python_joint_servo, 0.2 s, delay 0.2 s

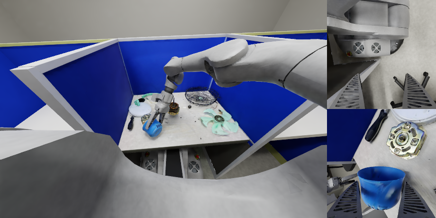R joints 7 9 -122 -39 94 -68 57, 144 130 65, -44 37 -82, 65 -50 -57, 119. L joints 166 21 -10 -155 73 15 -65, -179 279 -78, 16 0 -99, -99 0 -16, 119. Base. Head 4 42. Camera -240 28 557, 75 7 -66, 6 -100 -3
right.servo_j([0.130, 0.155, -2.134, -0.686, 1.641, -1.190, 0.995])
right.gripper.move(0.119)
left.servo_j([2.890, 0.359, -0.168, -2.714, 1.273, 0.256, -1.128])
left.gripper.move(0.119)
base.move(0.000, 0.000, 0.000)
head.move(0.075, 0.728)

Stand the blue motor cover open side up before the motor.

right.servo_j([0.130, 0.157, -2.134, -0.683, 1.639, -1.190, 0.998])
right.gripper.move(0.106)
